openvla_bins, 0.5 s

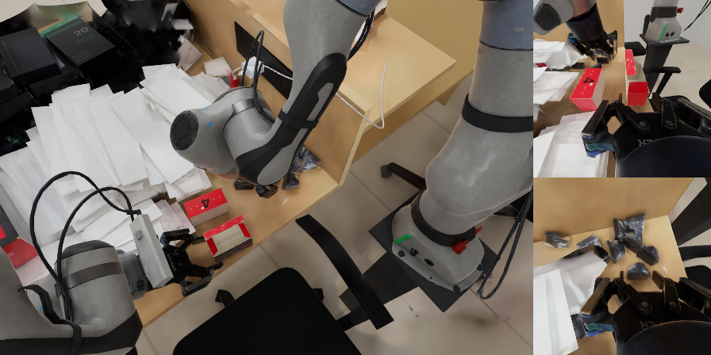R 2 2 894, 42 24 88, 45 78 -42, 66. L -121 167 793, 75 -13 64, 48 77 -41, 68. Camera 810, 1 -47 -88

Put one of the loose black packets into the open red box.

128 128 128 128 128 128 189 128 128 128 128 128 128 197
